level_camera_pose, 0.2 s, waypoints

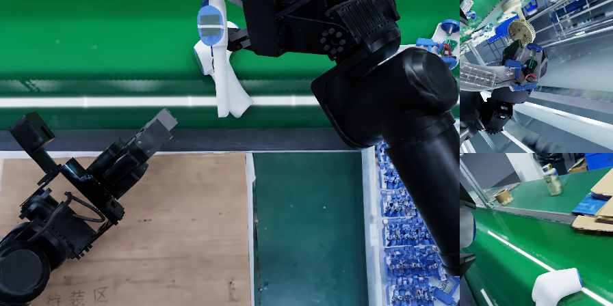R -9 654 423, -73 56 40, 19 73 -66, 49. L -61 683 290, 73 -35 58, 1 -85 -52, 99. Camera 841, 1 94 33, 100 -1 0
R498664356427556540519573434049 L485671323573465558501415448099

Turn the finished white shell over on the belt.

R498663356427556540519573434022 L492666329573465558501415447064
